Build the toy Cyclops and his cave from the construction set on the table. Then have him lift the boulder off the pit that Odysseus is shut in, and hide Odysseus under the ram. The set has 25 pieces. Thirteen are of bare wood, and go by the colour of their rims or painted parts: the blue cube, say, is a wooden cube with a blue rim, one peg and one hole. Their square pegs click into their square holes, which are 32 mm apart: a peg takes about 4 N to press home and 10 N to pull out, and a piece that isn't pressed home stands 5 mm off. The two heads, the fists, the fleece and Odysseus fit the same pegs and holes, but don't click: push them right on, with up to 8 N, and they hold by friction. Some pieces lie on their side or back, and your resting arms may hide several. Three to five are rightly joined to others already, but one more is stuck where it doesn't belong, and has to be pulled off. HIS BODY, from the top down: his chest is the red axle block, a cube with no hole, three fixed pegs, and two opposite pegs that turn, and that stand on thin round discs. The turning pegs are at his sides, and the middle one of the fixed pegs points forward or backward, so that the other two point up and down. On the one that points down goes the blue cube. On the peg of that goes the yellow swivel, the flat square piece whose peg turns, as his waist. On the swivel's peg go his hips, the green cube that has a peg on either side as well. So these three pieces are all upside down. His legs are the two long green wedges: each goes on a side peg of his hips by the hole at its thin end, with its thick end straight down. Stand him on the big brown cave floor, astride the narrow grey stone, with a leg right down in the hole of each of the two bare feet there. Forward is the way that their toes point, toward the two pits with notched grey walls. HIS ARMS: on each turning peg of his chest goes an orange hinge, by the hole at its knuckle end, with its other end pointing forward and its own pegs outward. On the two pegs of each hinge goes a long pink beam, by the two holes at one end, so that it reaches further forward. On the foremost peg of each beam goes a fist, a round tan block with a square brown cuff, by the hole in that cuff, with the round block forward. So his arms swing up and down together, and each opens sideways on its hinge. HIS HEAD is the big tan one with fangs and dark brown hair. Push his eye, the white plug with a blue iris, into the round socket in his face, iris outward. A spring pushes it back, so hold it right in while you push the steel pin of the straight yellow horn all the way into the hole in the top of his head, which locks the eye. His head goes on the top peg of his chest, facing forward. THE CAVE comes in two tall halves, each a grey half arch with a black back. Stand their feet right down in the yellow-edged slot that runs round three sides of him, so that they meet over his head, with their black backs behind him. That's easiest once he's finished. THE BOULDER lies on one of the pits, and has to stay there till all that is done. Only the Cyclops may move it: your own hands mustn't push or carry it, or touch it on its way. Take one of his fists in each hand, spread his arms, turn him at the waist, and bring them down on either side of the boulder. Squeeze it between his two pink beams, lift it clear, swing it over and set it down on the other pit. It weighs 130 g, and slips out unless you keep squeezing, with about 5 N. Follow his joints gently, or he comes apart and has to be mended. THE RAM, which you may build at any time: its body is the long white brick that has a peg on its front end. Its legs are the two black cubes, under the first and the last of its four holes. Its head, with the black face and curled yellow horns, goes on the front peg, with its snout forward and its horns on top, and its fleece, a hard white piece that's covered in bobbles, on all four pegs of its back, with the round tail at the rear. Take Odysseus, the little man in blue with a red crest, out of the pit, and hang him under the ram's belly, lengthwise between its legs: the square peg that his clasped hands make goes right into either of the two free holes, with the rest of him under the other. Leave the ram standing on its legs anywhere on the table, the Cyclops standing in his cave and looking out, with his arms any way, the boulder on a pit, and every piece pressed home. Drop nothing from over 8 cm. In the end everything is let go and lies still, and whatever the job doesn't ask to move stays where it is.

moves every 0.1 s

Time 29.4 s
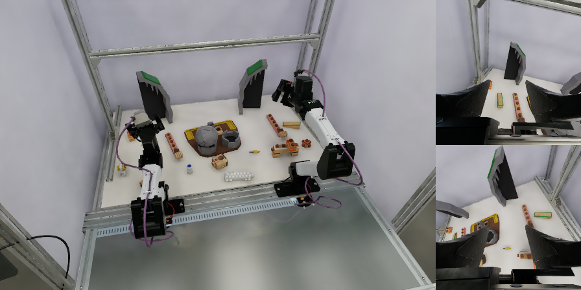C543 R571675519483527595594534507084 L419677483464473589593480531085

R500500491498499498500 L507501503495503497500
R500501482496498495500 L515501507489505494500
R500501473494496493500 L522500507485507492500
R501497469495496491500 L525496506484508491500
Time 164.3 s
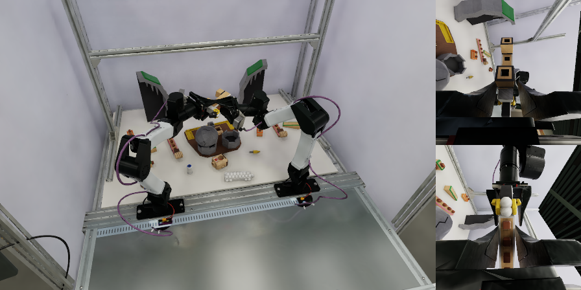C543 R494674499403486480515401493031 L496673500566506575518402493047

R506497518498510502490
R506497519498510502490
R506497519498510502490
R506497519498510502490
R506497519498510502490
R506497519498510502490
R506497519498510502490
R506497518498509502490
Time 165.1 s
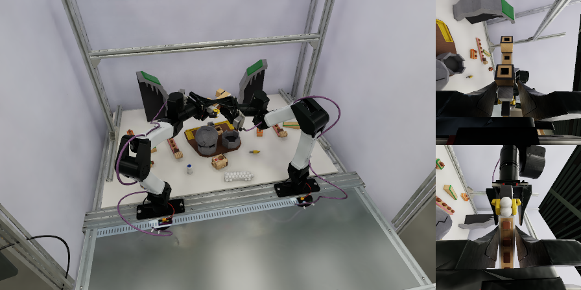C543 R494674500403486481516401493031 L496673499567506574518402492047

R506497517498509501490
R505498513498507501490
R503498509499505501490
R503498508499505501490 L499500502
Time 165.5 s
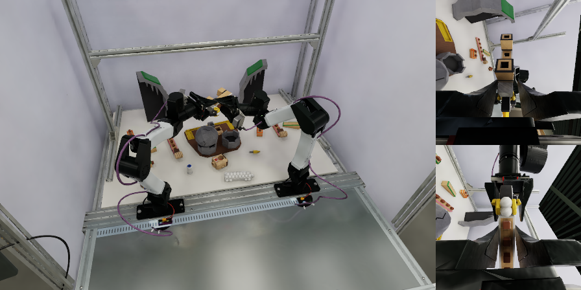C543 R495674501402486484516401493031 L496673499567506574517402492047

R503498508499504501490
R503498508499504501490
R503498507499504501490
R502498507499504501490
R502498507499504501490
R502498507499504501490
R502498507499504501490
R502498507499504501490
R502498506499504501490
R502498505499503501490
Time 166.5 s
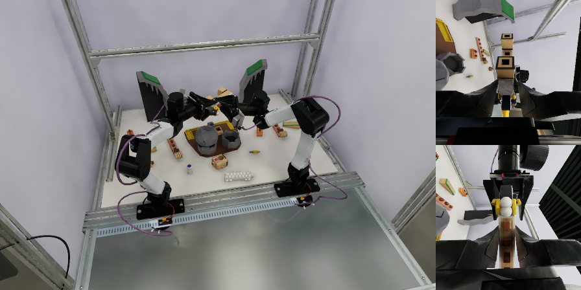C543 R495674503402485487516402493031 L496673500567506574518402492047

R502498503
R502499502
R502499501
hold
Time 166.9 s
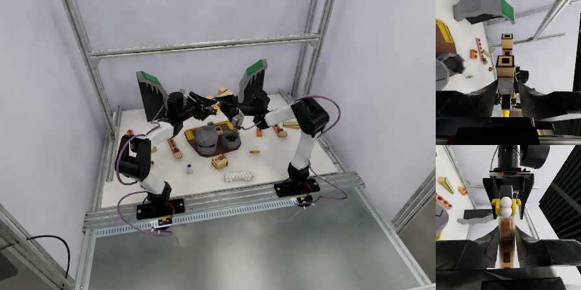C543 R495674503402485488516402493031 L496673500566506574518402492047

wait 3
L489498494
L479497489
L480497488
L481500482
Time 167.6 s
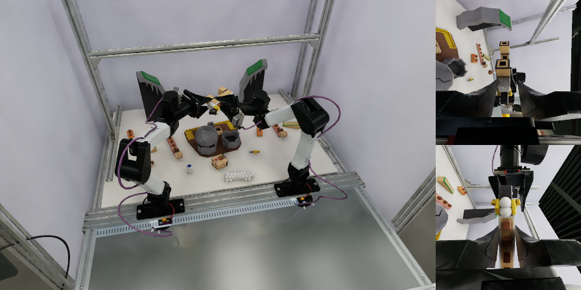C543 R495673503402484488517402493031 L490669500563503577517402490047

L486508480497505501500
R500503500 L485510480496505502500
R500503500 L490511482496504502500
R500503500 L493513483496505502500
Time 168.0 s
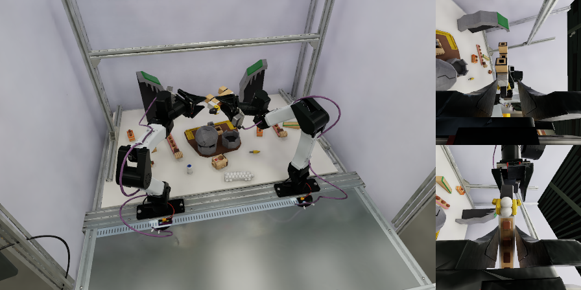C543 R495672503402484488517402492031 L484666497564501577517402488047

R500503500 L495517485495505502500
R500503500 L493519487494504502500
R500503500 L494520488494503502500
R500502499 L495518487494504502500
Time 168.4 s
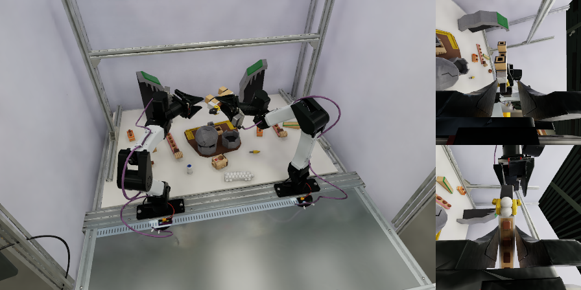C543 R495673504402484488517402493031 L481666495564501577517402488047

L495518487494504502500
L494518488494504502500
L497518489494503501500
L500519490494503501500
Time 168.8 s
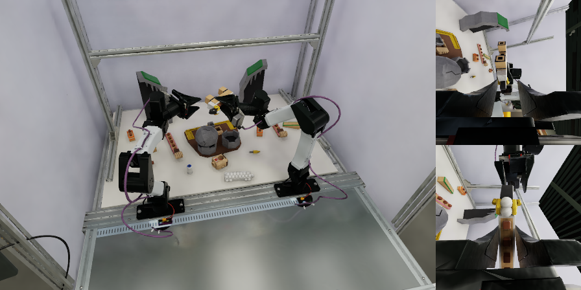C543 R495673504402484488516402493031 L479666494564501577517402488047

L503519491494503501500
L503519493494503501500
L503519493494503501500
L503519493494503501500
L503519494494503501500
L503519494494503501500
L503519494494503501500
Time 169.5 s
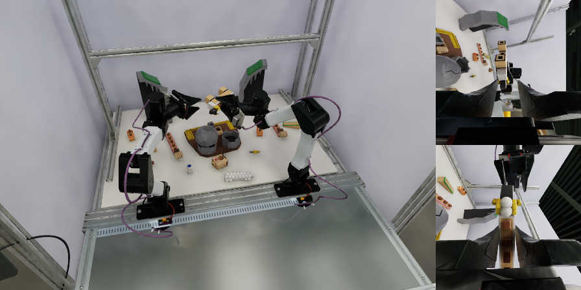C543 R495673503402484488516402493031 L479666493565502576517402488047

L502519494494503501500
L502519494494503501500
L502516495495502501500
L501512495496502501500
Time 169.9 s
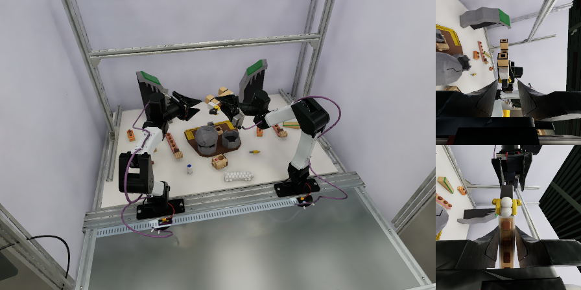C543 R495673503402484488516402493031 L479668493566503575517402490047

L501511496497501501500
L501511496497501501500
L501510496497501501500
L501511496497501501500
L501511496497501501500
L501510496497501501500
L501510496497501501500
L501510496497501501500
L501510496497501501500
L501510496497501501500
L501509496
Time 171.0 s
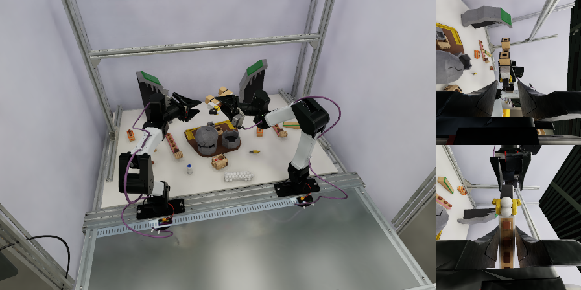C543 R495673503402484488516402493031 L479669492566505575518402491047

L501507497
L501503498
hold
hold
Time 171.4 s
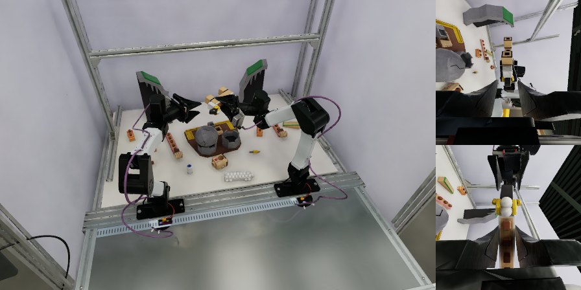C543 R495673503402484488516402493031 L479670492566506575518402493047

hold
R511507499493503498490
R523515498486507495490
R534521497480509493490
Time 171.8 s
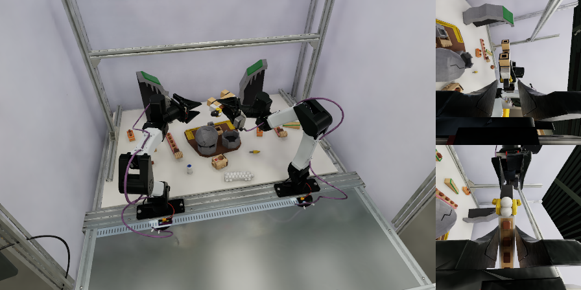C543 R499676502401487492513401499031 L480670492566506575518402493047

R538522500476511493490
R538525503474512493490
R536533503471512492490
R536538503470512491490
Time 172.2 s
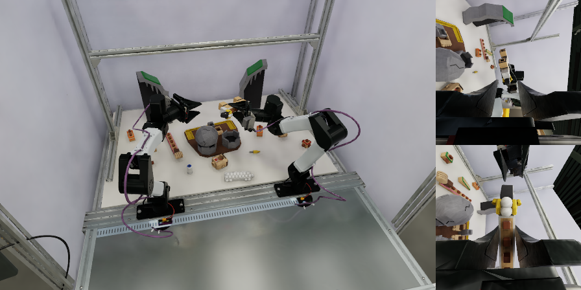C543 R512681500401492506509402516031 L480670492566506575518402492047

R536538502469512491490
R536538501469512491490
R536540500469511491490
R536542498468511491490
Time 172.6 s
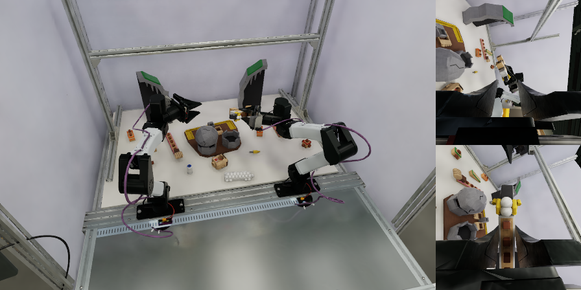C543 R524687500402502520506407537031 L480670492566506575518402492047

R537544497467510491490
R536544495467510491490
R536544494467509491490
R535544491467508492490
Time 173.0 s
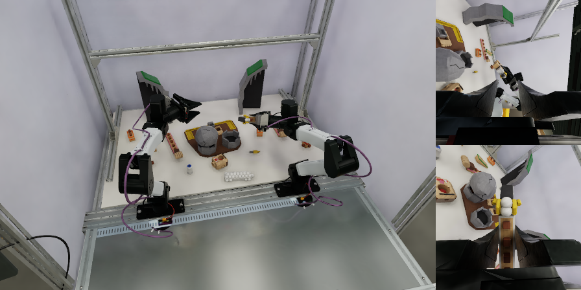C543 R535695501406514532506417555031 L480670492566506575518402492047

R534541489468508493490
R532535487469507494490
R531528486471506495490
R530522487473505496490
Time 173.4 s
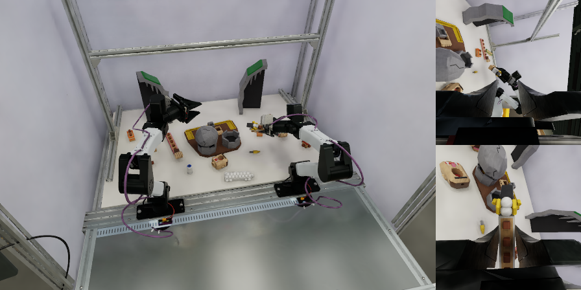C543 R549709500415535540511438578031 L480670492566506575518402492047

R530520487474505497490
R529522485474504497490
R529523484473504498490
R529521484474504499490
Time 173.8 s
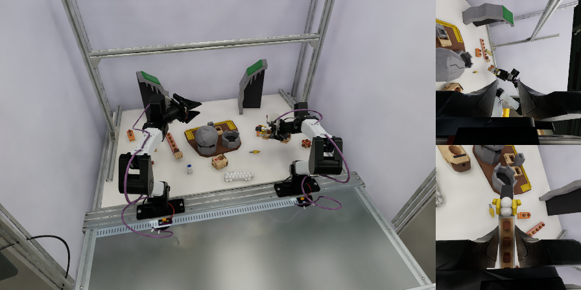C543 R562718499424551540517457589031 L480670492566506575518402492047

R528519484474505500490
R528518485475505500490
R528518486475506499490
R529518487476506498490
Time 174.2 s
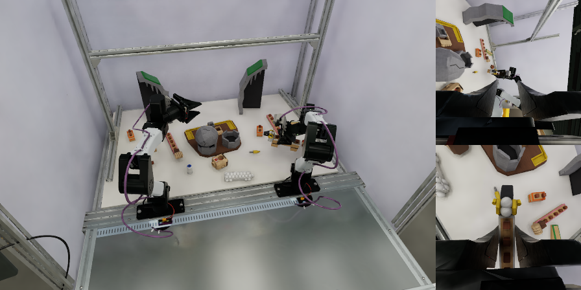C543 R573725496430564533525479594031 L480670492566506575518402492047

R526517488478506499490
R518511490483504500490
R512510492486503501490
R508508494489502502490
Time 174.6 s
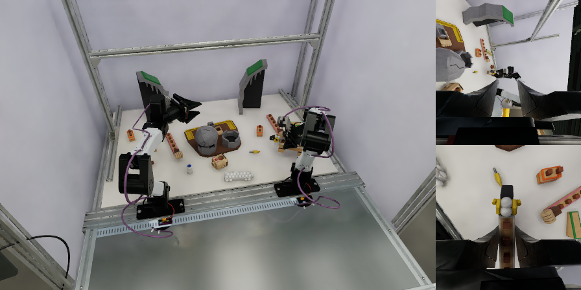C543 R581731494436572527530492595031 L480670492566506575518402492047

R507509495490502503490
R505506497492502504490
R502505498494501504490
R499503498496501505490
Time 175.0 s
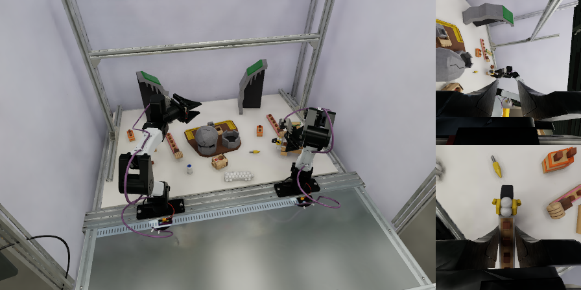C543 R584734493438575524532497595031 L480670492566506575518402492047

R497504499496501505490
R497506499496501505490
R496508498496501506490
R495509496495501506490
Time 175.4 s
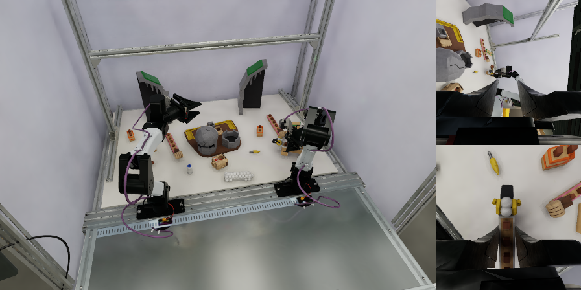C543 R585736494439576524533496594031 L480670492566506575518402492047

R494507495495501506490
R493505494496500506490
R493503495496500507490
R492503494496500507490
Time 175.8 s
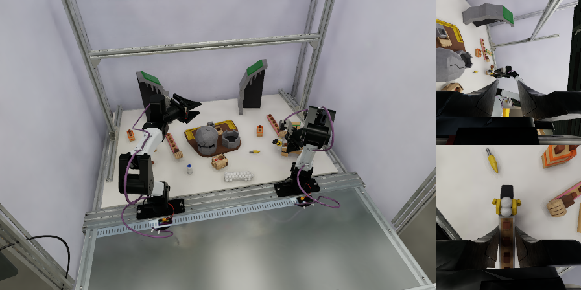C543 R585737494440576524533496594031 L480670492566506575518402492047

R492502494495500507490
R491502494495500507490
R491502494495500507490
R492501494495500507490
R492501494496500507490
R492501494496500507490
R492501494496500507490
R491501494495501507490
R491501494495501507490
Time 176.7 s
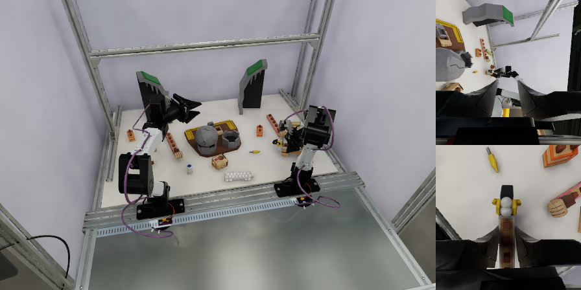C543 R585737494439576524533496594031 L480670492566506575518402492047

R492500494496501507490
R492503494496501506490
R492506494496501506490
R491507494496500506490
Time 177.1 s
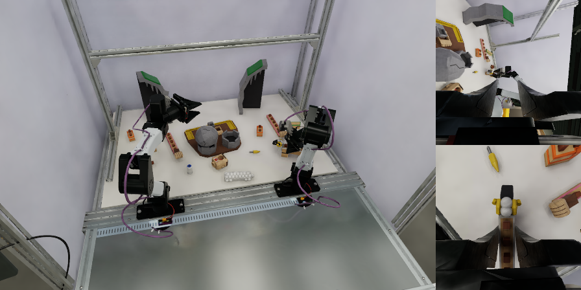C543 R585738494439576523533497594031 L480670492566506575518402492047

R492505496497500506490
R492504496497500506490
R492504495496501506490
R492504495496500506490
R492504495496500506490
R492504495496500506490
R492504495496500506490
R492504495496500506490
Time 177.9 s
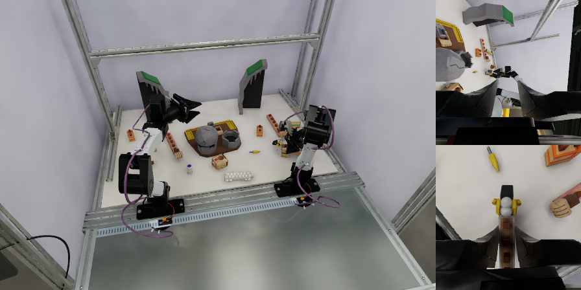C543 R585738494438575523533498594031 L480670492566506575518402492047

R492503495497500506490
R494503496497500504490
R495503496498500502490
R496503495
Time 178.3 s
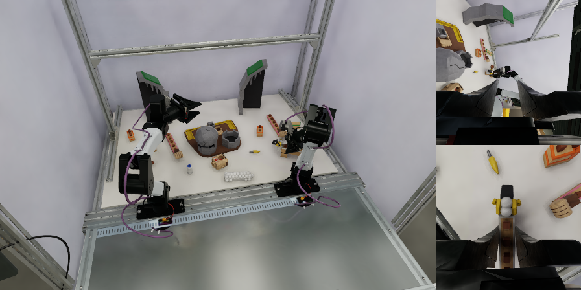C543 R585738494437574524534499594031 L480670492566506575518402492047

R496503495
R496503495498500502490
R496503495498500502490
R496503495498500502490
R495503495498499502490
R495503495497499502490
R496503495
R497502495
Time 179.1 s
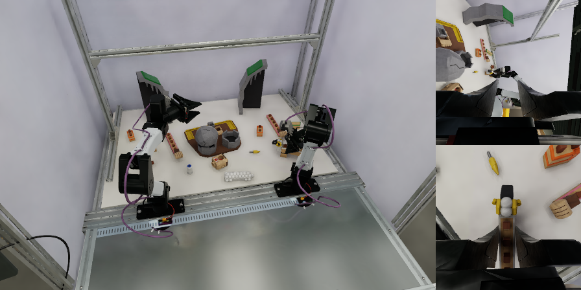C543 R584738494436573524534499594031 L480670492566506575518402492047

R497502495
R497502495498500501518
R497502495498500501518
R497502495498500501517
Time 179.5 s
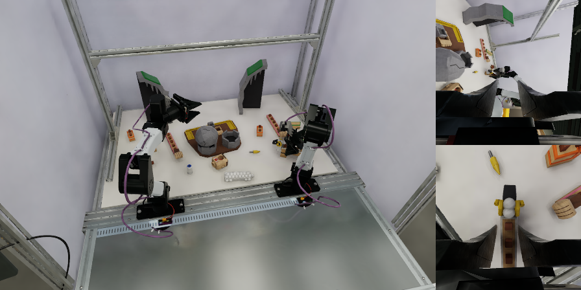C543 R584739493436573523534500594046 L480670492566506575518402492047

R498500498
R499498500
R499498500
R499498500
R499498500
R499498500
R499498500
R499498500
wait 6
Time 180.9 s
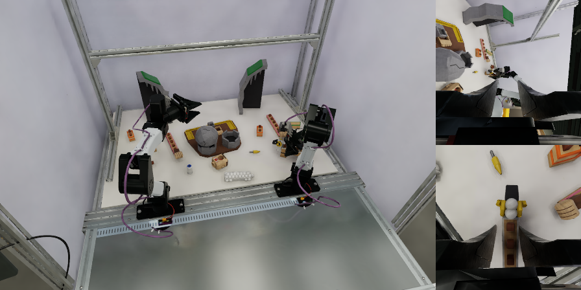C543 R584740492435573522534502594048 L480670492566506575518402492047

R500498501
R501498502
R501498502
R504488504
R507478506
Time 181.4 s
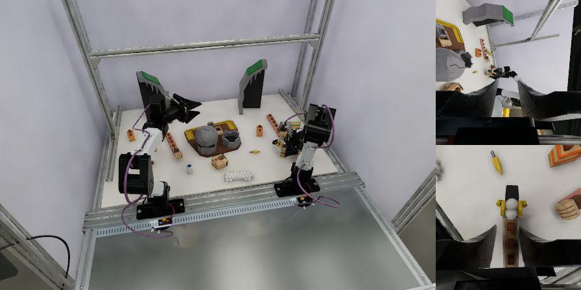C543 R583739492435573522534502594048 L480670492566506575518402492047

R507468508499499499500
R504463508499497498500
R494460503495494496517
R486460499492492495517
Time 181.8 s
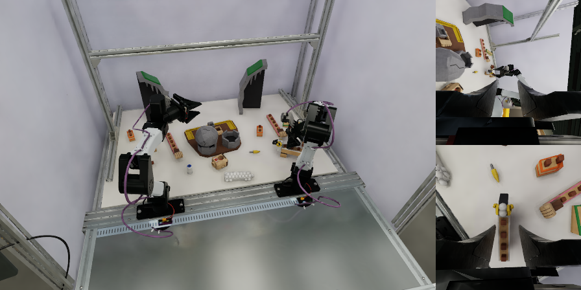C543 R584727496435574519531502595059 L480670492566506575518402492047

R475460493488490492512
R470461489486491490500
R467470484485493487500
R466478482486494485500
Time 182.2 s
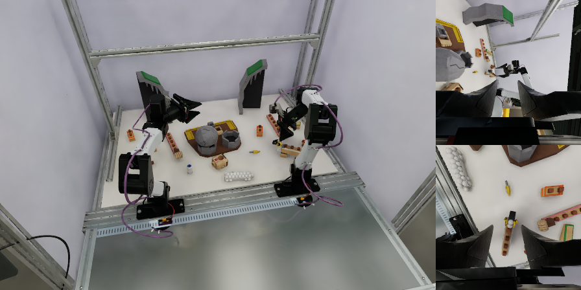C543 R571715495440580503515508599065 L480670492566506575518402492047

R481490486489499488500
R482496489492500487500
R480499491494500486500
R470500491496498484500
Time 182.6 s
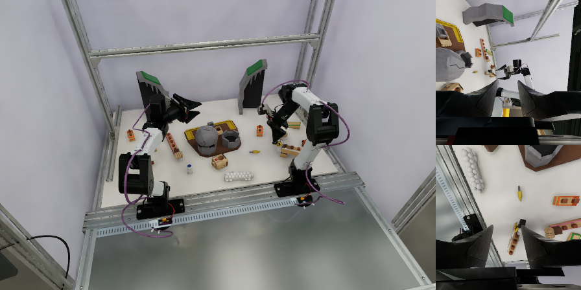C543 R564713489447585493510515598065 L480670492566506575518402492047

R464500490498496484500
R478501498500501488500
R478501499503503489500
R475500499505503490500
